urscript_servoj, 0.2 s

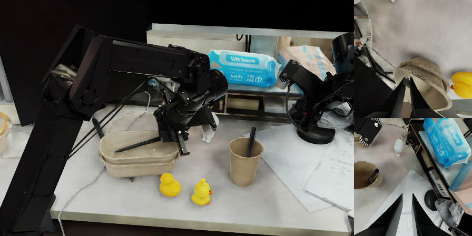R joints 3 85 63 -30 -24 -54, 387 -215 147, 50 43 -75, 82 -50 27, 16. L joints -42 125 102 -65 -32 25, 379 84 73, 35 36 -87, -84 -30 -46, 10. Camera -342 14 610, 83 4 -55, 5 -100 0
servoj([0.0497, 1.4918, 1.0957, -0.5238, -0.4112, -0.9381]) # right
rq_move(209) # right
servoj([-0.7270, 2.1737, 1.7775, -1.1317, -0.5546, 0.4318]) # left
rq_move(226) # left

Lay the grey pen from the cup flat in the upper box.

rq_move(213) # right
servoj([-0.7250, 2.1866, 1.7557, -1.1216, -0.5663, 0.4321]) # left
rq_move(255) # left
